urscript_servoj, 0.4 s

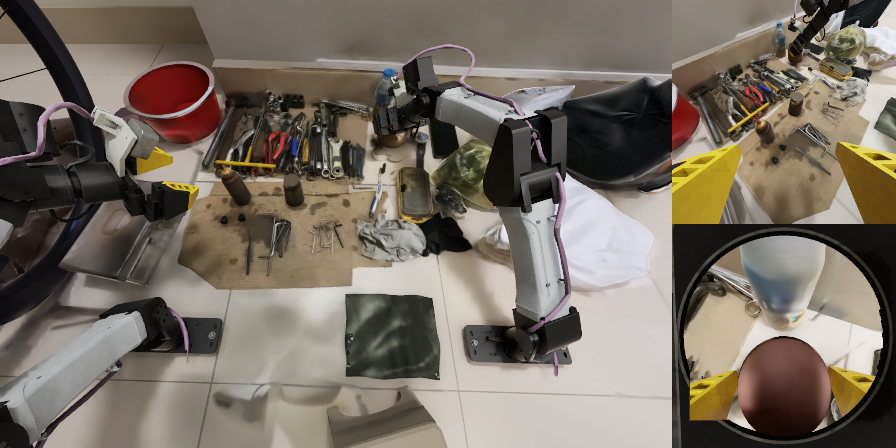R joints 19 146 125 -31 0 -1, 600 -150 52, 58 21 -79, 34 -94 0, 93. L joints 12 54 54 -52 44 42, 247 297 245, 58 -59 -57, -71 -70 1, 94. Camera -33 3 613, 46 2 -89, 3 -100 -1
servoj([0.3397, 2.5457, 2.1760, -0.5328, -0.0015, -0.0093]) # right
rq_move(3) # right
servoj([0.2147, 0.9442, 0.9369, -0.9058, 0.7731, 0.7258]) # left
rq_move(2) # left

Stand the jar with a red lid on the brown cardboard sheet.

servoj([0.3392, 2.5500, 2.2021, -0.5419, -0.0036, -0.0086]) # right
rq_move(1) # right
rq_move(1) # left
